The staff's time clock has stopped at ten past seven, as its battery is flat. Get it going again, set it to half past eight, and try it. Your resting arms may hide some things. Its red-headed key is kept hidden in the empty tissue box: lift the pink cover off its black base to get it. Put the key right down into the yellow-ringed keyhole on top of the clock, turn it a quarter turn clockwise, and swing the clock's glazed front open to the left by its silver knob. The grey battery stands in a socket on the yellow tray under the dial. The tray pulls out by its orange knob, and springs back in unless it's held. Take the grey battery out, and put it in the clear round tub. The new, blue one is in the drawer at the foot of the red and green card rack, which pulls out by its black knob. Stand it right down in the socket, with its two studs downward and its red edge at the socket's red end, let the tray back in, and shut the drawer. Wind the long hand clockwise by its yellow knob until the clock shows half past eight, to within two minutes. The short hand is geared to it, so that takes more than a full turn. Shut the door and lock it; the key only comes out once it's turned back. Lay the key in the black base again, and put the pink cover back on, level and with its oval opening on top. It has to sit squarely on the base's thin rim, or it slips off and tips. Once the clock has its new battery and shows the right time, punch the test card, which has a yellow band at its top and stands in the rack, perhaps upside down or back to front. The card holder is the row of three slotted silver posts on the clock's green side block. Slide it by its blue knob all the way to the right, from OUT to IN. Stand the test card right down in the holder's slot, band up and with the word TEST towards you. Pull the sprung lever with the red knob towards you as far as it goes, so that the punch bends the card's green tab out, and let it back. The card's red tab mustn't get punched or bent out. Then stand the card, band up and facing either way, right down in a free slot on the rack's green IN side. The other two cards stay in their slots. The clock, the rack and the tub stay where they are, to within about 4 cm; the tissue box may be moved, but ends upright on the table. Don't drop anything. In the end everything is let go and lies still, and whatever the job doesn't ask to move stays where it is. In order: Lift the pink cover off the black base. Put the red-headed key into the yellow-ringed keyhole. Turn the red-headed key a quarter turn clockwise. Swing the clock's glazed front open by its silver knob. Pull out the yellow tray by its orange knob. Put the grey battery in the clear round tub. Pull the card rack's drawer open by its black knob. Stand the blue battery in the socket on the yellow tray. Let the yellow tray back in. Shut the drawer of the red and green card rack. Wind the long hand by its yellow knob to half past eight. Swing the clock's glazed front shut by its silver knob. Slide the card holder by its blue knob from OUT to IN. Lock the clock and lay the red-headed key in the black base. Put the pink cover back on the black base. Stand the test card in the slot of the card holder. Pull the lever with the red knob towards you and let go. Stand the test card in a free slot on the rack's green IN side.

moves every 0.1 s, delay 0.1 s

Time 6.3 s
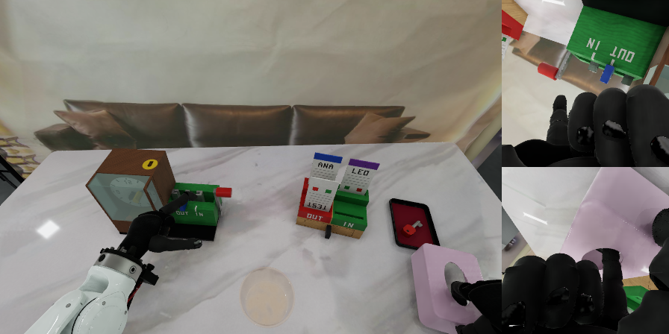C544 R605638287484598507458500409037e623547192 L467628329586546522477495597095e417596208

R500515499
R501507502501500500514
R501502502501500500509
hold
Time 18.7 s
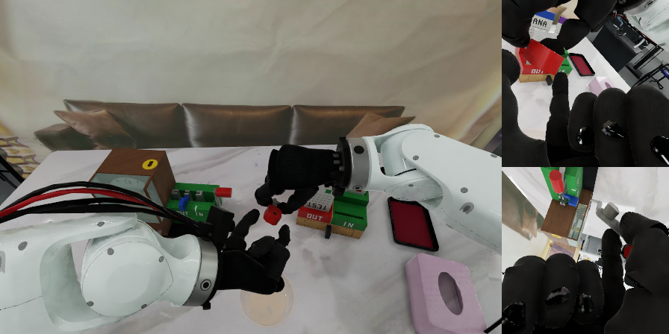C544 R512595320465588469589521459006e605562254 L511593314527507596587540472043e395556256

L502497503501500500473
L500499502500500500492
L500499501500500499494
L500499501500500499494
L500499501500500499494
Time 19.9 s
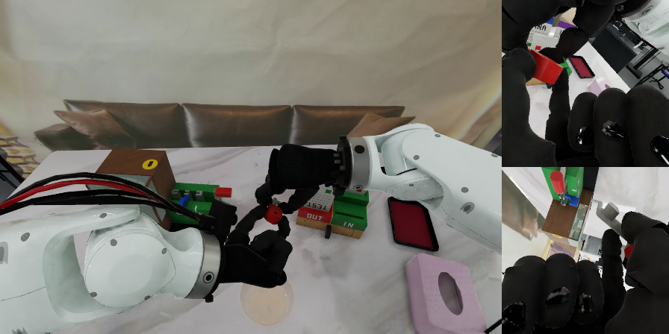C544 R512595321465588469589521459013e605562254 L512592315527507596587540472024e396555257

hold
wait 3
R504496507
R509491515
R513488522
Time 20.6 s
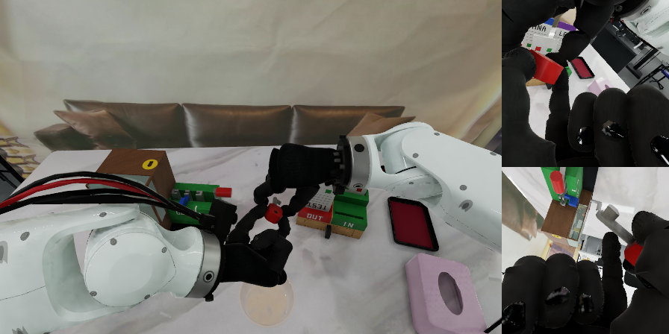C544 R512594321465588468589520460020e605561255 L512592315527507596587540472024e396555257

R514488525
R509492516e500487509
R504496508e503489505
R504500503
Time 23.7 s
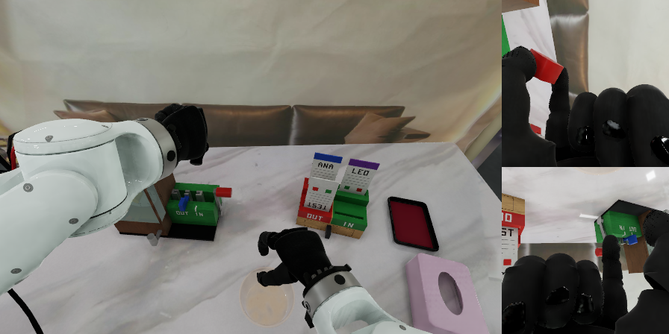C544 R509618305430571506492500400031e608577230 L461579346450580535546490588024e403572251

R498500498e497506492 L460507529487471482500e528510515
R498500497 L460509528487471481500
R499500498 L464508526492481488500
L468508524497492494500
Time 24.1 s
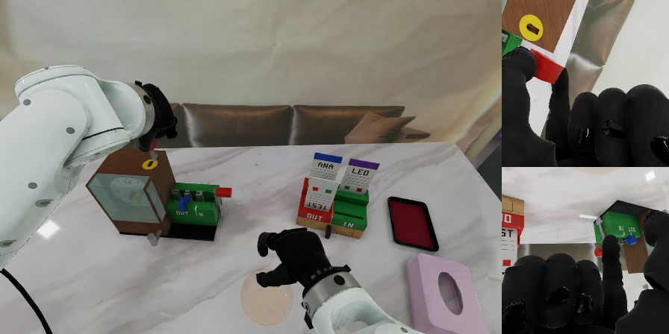C544 R508618304429571505492500400031e607577229 L445583357463593504510500600024e411574256

L481515514499497498500
L489519505
L498514500
Re498504495 L498506499
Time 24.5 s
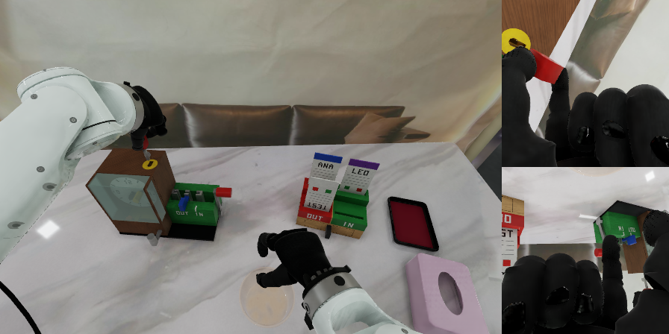C544 R508618304430571505492500400031e607578228 L441588360465593502508501600024e411574256

Re498504495
L498499501
L498499501
hold
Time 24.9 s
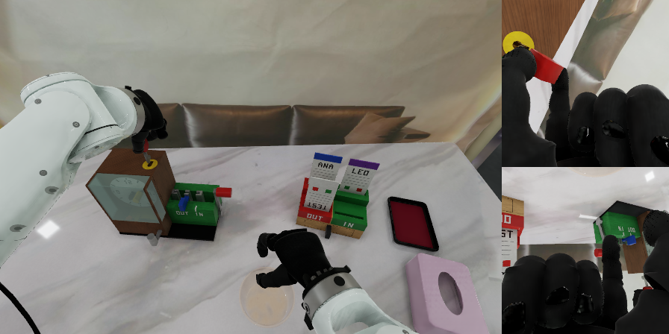C544 R508618304429571505492500400031e607578227 L440589360464593502507501600024e411574256

hold
hold
hold
hold
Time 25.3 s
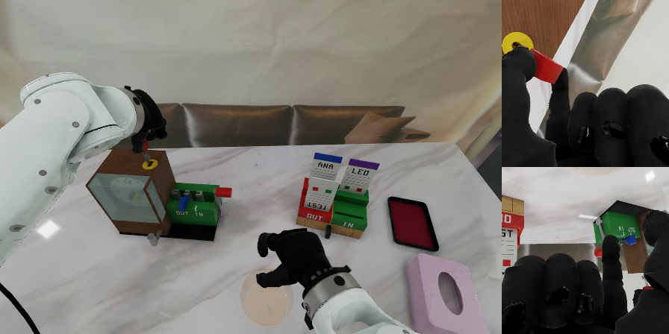C544 R508618304430571505492500400031e607578227 L440589360464593502507501600024e411574256

L500501500501500499500
L500503500502500499500
L500507499
L501509499
L501509499
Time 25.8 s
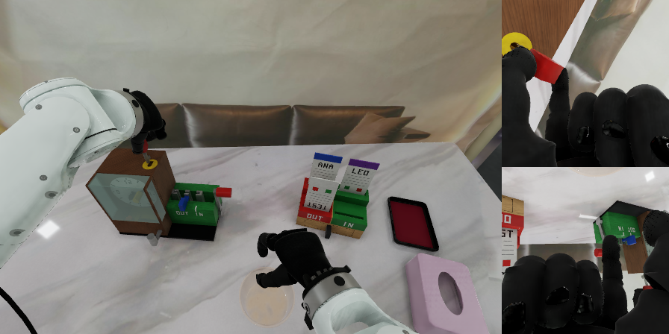C544 R508618304429571505492500400031e607579227 L440590361465594504507499600024e410575255

L501510499
L501511499
L501511499
L500510499
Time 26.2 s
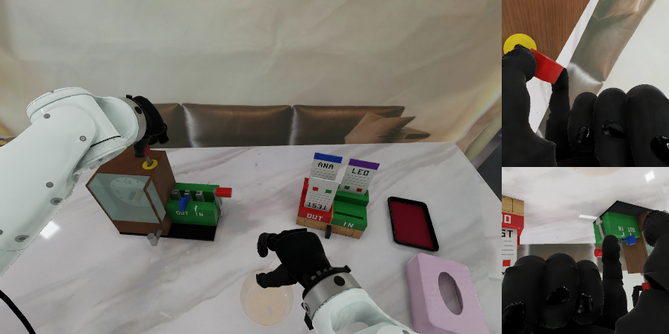C544 R508618304429571505492500400031e607579227 L440593361465594504507498600023e410576254

L500513498
L500516497
L500518497
L500518496
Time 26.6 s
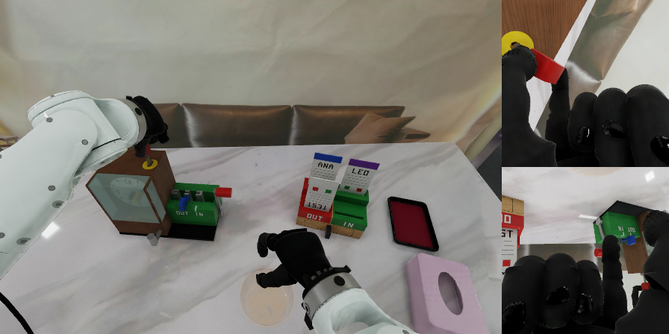C544 R508618304429571505492500400031e607579227 L440593361466594507507496600023e410576253

L500518495497500500500
L501507497
L501503499
L500502499
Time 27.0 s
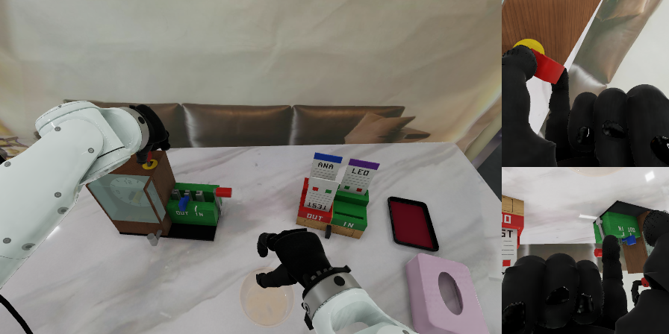C544 R508618304429571505492500400031e607579227 L440597360466594504507498600023e410577252

L501502499
hold
L500501499499501500514
L500501499499501500514
L500500500500500500507
hold
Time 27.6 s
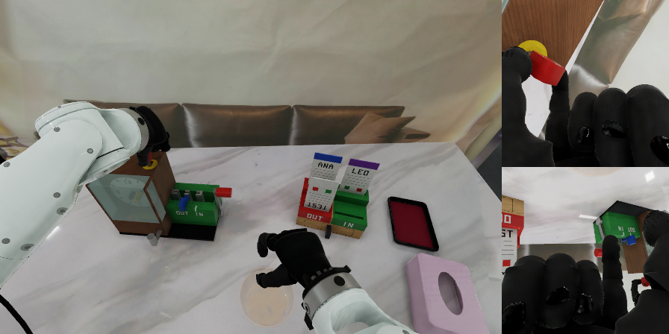C544 R508618304429571505492500400031e607579227 L440598360466594504508499600029e410577252

hold
hold
L500499500500500505500
L500499500501500510500
L503499500501501516500
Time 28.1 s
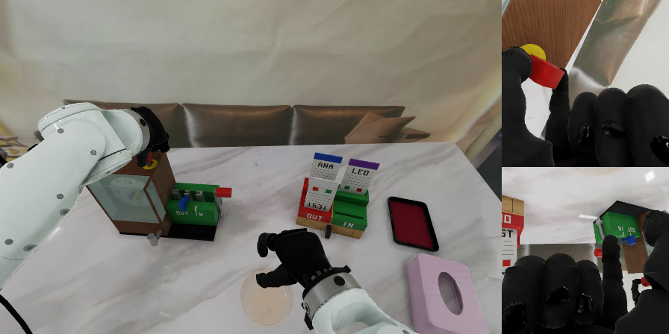C544 R508618304429571505492500400031e607579227 L439598360461592504507499600029e410577253

L503499500501501521500
L504498501502501523500
L503499501502501524500
L503499500501501524500
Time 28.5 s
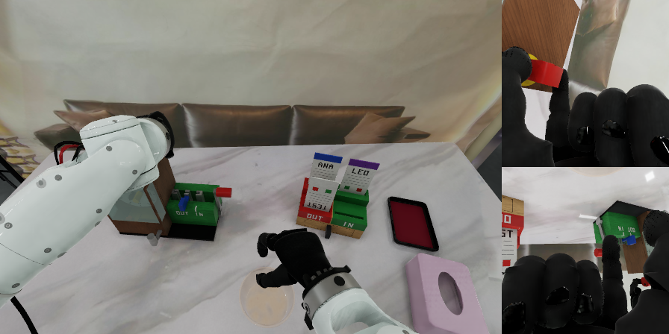C544 R508618304429571505492500400031e607579227 L439597360435576506507499600029e413575256

L503499500501500523500
L503499500501500518500
L503500500501501513500
L502499501500500507483
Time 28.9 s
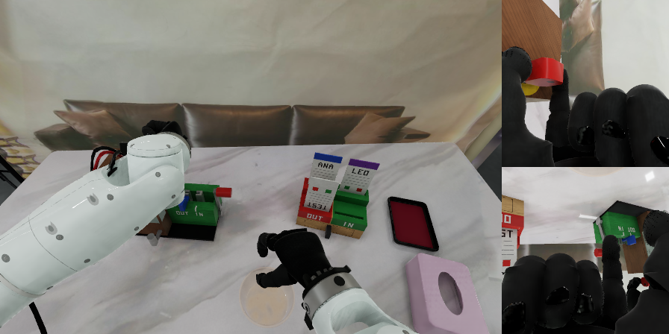C544 R508618304429571505492500400031e607579227 L439597360416553507508500600029e416575259

L502500501500500502483
L501499501500500500494
L501499500500500500495
L501499500500500500495
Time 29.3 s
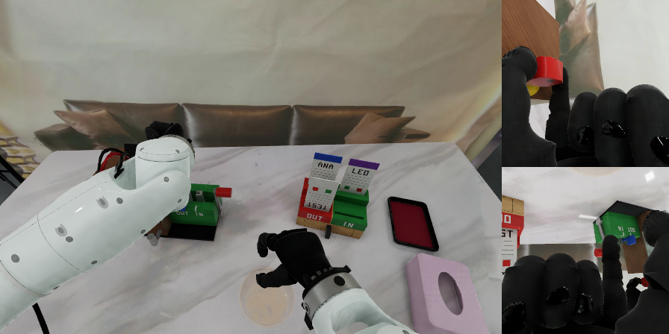C544 R508618304429571505492500400031e607579227 L439597360414550506507500600023e417574260

L501501501500500500505
L501503501
L501502500
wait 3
L501501500500507500500
L500501500500513500500
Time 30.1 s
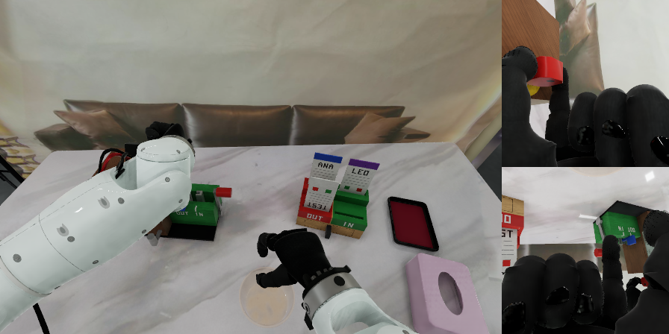C544 R508618304429571505492500400031e607579227 L440598360414550509511500599023e414574258

L498501499500521500500
L498501498500527500500
L498500497500529500500
L497500497500529501500
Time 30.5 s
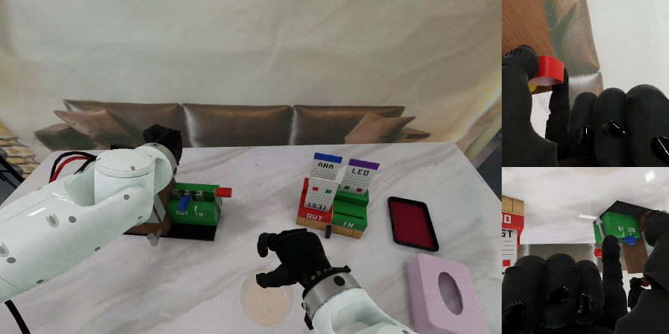C544 R508618304429571505492500400031e607579227 L440598361421550535540499592022e402569253

L497501497500529501500
L497501498500528501500
L497500498499528501500
L496501499499528501500
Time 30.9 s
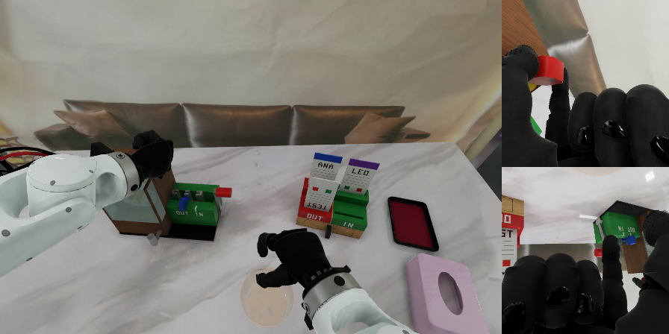C544 R508618304429571505492500400031e607579227 L440598361446550567578499563022e389560245

L496500499500528501500
L496501500500528501500
L496501500500528501500
L496500501500527501500
